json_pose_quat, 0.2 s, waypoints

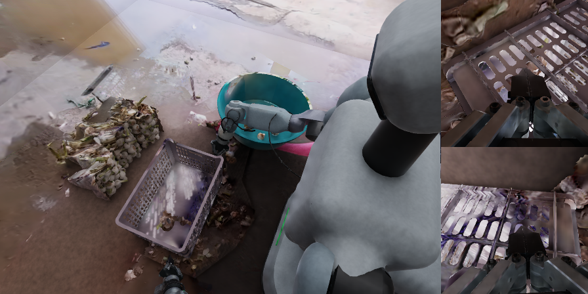R 446 -184 95, 13 55 -82, -97 -8 -21, 0. L 408 287 89, 55 -51 -66, 79 7 60, 0. Camera 168 295 1145, 23 -47 -85, -90 -44 0
{"right": {"position": [0.446, -0.184, 0.095], "rotation": [0.264, -0.721, 0.625, 0.138], "gripper": 0.000}, "left": {"position": [0.408, 0.287, 0.089], "rotation": [0.408, 0.682, 0.606, 0.039], "gripper": 0.000}}

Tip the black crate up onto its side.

{"right": {"position": [0.447, -0.184, 0.095], "rotation": [0.263, -0.722, 0.625, 0.137]}, "left": {"position": [0.407, 0.288, 0.089], "rotation": [0.406, 0.683, 0.606, 0.040]}}
